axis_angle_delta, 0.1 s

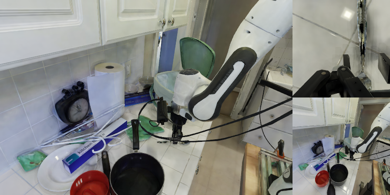R 456 -39 34, 0 -1 -100, 46 -89 1, 37. Camera 318 545 592, 40 -76 -51, -86 -50 7

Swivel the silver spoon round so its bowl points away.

position: 0.2 0.0 -1.2; rotation: 0.58 0.63 0.52 0.3; gripper: 3.8
